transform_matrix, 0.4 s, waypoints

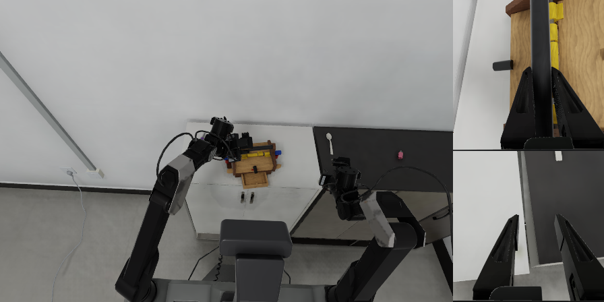R 414 -336 70, 85 -10 -52, -13 -99 -2, 35. L 475 -10 117, 38 -69 -61, -90 -14 -41, 17. Camera -84 50 927, 56 2 -83, 3 -100 0
right matrix: 0.512 -0.127 0.849 0.414 -0.082 -0.992 -0.099 -0.336 0.855 -0.019 -0.518 0.070; gripper: 0.035
left matrix: -0.199 -0.901 0.385 0.475 -0.709 -0.139 -0.692 -0.010 0.677 -0.410 -0.611 0.117; gripper: 0.017

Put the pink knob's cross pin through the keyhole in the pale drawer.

right matrix: 0.517 -0.187 0.835 0.430 -0.113 -0.982 -0.150 -0.393 0.849 -0.017 -0.529 0.065; gripper: 0.036
left matrix: -0.182 -0.911 0.370 0.474 -0.719 -0.133 -0.683 -0.009 0.671 -0.390 -0.630 0.110; gripper: 0.000
